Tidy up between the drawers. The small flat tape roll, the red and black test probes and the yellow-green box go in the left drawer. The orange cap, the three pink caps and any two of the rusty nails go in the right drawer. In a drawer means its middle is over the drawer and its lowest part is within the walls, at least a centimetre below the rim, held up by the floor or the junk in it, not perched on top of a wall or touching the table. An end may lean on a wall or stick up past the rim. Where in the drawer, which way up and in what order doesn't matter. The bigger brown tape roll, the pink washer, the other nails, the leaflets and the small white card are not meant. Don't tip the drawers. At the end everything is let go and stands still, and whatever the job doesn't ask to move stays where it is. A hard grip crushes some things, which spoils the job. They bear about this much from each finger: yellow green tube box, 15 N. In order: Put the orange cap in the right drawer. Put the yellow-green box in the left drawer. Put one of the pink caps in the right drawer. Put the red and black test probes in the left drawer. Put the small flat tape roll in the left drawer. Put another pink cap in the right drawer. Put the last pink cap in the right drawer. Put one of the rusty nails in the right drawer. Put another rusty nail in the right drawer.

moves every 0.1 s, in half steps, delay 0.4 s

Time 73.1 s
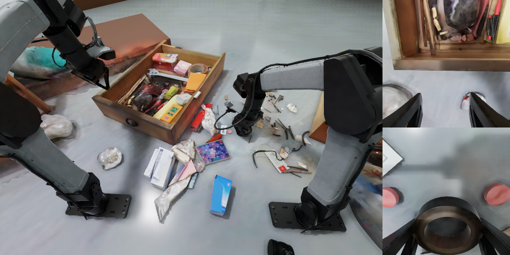C553 R555636349501600499575500566064 L422582363499598519589509456051

hold
hold
hold
R500476500503500501500
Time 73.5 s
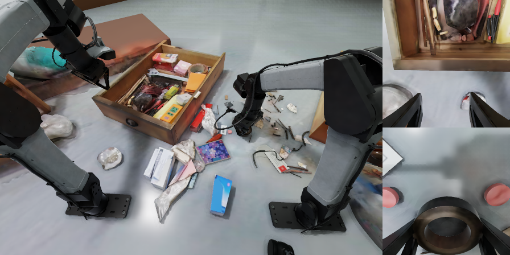C553 R555636349501600499575500566064 L422582363499598519589509456051

R498452501507500502500
R495410504515498505500
R490372508523496508500
R469350514528494511500
R452352515526490511500
R437390510519490510500
R433424505514494507500
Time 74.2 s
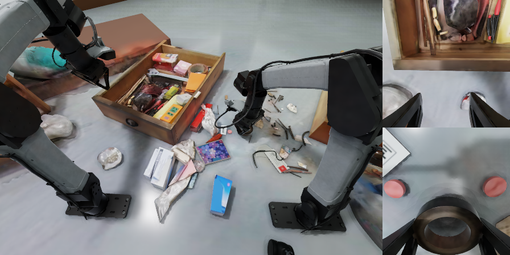C553 R555631348500600500575500566064 L422582363499598519589509456051

R432444503512496508500
R428454509513498510500
R424460519513498510500
R421468523511498511500
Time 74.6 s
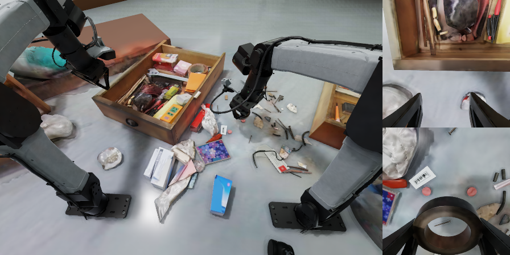C553 R546610352494599514571495570064 L422582363499598519589509456051

R418474526511498511500
R417474524511498513500
R417472524511498513500
R413472526512498515500
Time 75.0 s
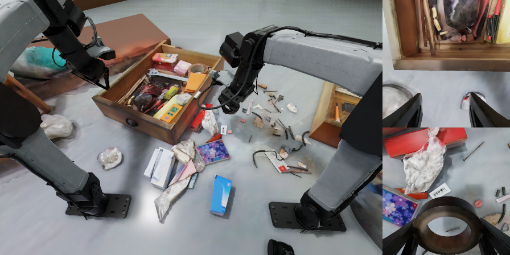C553 R534602353489598519569494572064 L422582363499598519589509456051

R411472526512498515500
R413474526512498515500
R411476526512496515500
R411478526512496515500
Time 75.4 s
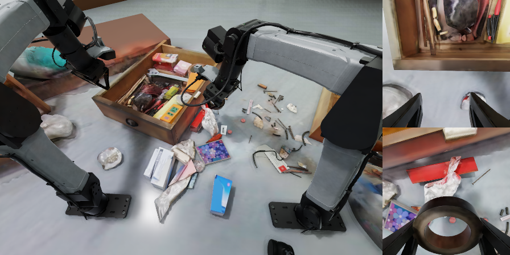C553 R521598355484596523567494574064 L422582363499598519589509456051

R411478526512496515500
R410484527513496516500
R408486528513496516500
R408490528511496517500
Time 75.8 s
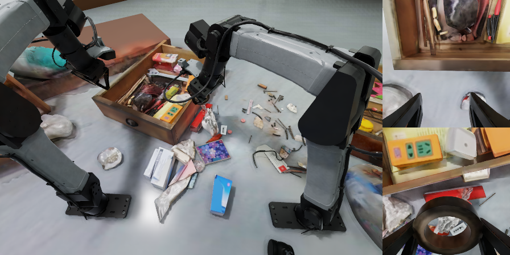C553 R507594358477594527565494576064 L422582363499598519589509456051

R408506528510496515500
R413524524510496513500
R416536522510496513500
R432552523506496509500
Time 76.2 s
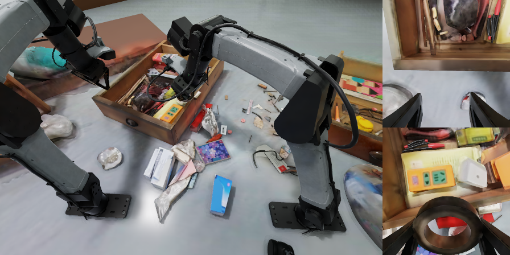C553 R493593361470590531562494578064 L422582363499598519589509456051

R444554526507496508500
R457550528507498506500
R465540525507498506500
R471538520504498505500
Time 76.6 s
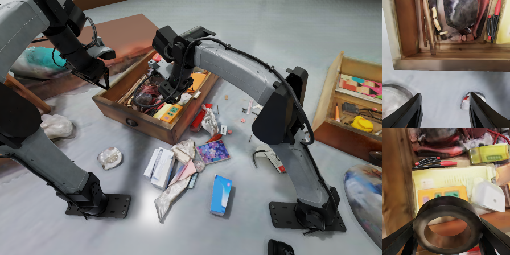C553 R481599362467589531560495580064 L422582363499598519589509456051

R477538518503498503500
R481534516
R482528514503498503500
R484526513
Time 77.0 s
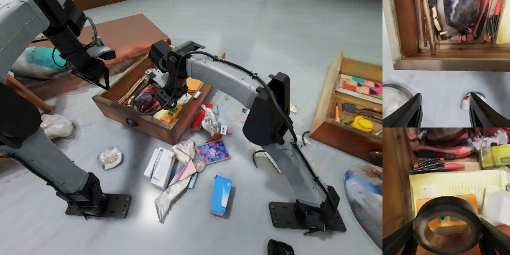C553 R477607364468590529559495580064 L422582363499598519589509456051

R482522514505498502500
R484522513505496502500
R484524513
R484522513503498503500
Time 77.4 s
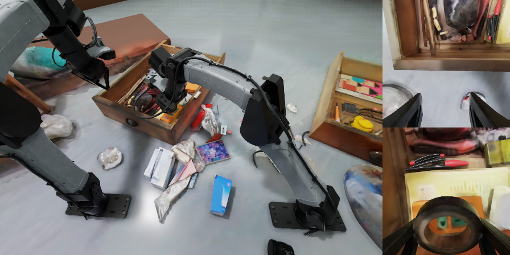C553 R476612364469591528559495581064 L422582363499598519589509456051

R484516513506498504500
R485512512506498504500
R485506512506498504500
R485504512506498504500
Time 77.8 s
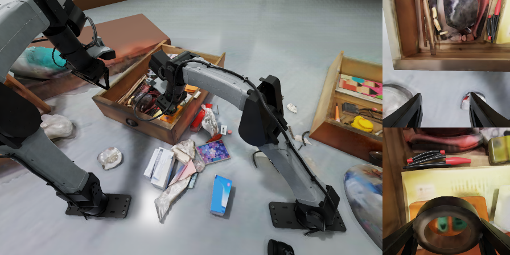C553 R476615364470592527559495581064 L422582363499598519589509456051

R485502512507498506514
R485502512507498506513
R487504511506498504508
R492500507
